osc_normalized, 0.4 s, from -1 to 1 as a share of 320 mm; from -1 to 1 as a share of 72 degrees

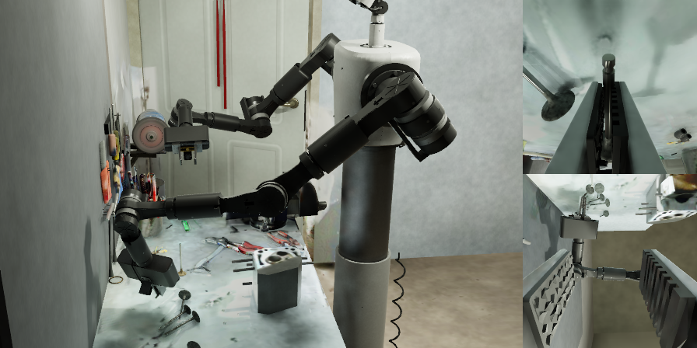R 557 -96 279, -4 92 -40, -100 -3 2, 38. L 638 303 49, -21 -43 -88, 88 -47 2, 5. Camera 521 1776 909, -10 -93 -34, -99 10 0

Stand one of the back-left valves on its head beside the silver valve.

[0.000, 0.000, 0.000, 0.000, 0.000, 0.000, 0.04, -0.030, -0.106, 0.178, -0.038, -0.141, -0.138, 1.00]
